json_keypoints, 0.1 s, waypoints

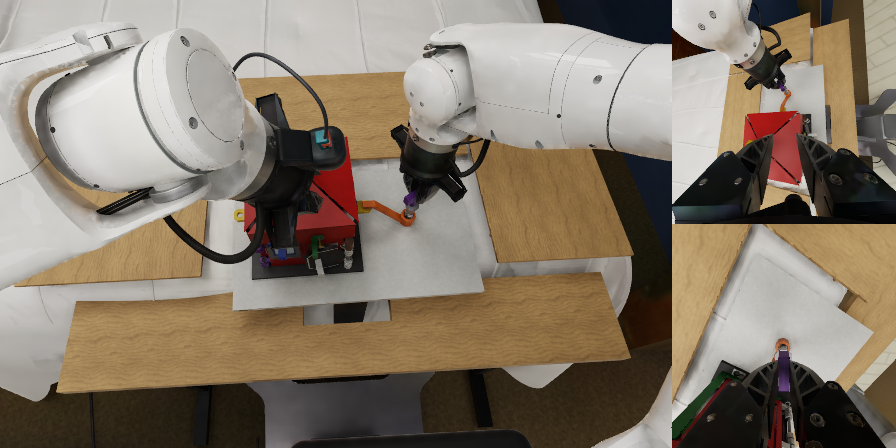R 436 -109 129, 0 0 -100, -84 -54 0, 11. L 342 53 317, 33 -36 -87, -94 -8 -32, 27. Camera 89 34 735, 44 -2 -90, -4 -100 0
{"right": {"points": [436.5, -109.9, 249.1, 449.3, -101.1, 129.1, 423.4, -117.6, 129.1]}, "left": {"points": [303.0, 95.8, 422.3, 320.1, 50.9, 309.8, 364.8, 54.8, 325.1]}}

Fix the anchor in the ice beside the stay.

{"right": {"points": [436.7, -108.4, 244.5, 444.8, -103.7, 124.5, 427.9, -114.5, 124.6]}, "left": {"points": [301.9, 96.2, 421.5, 319.2, 49.7, 309.6, 364.5, 54.0, 325.1]}}
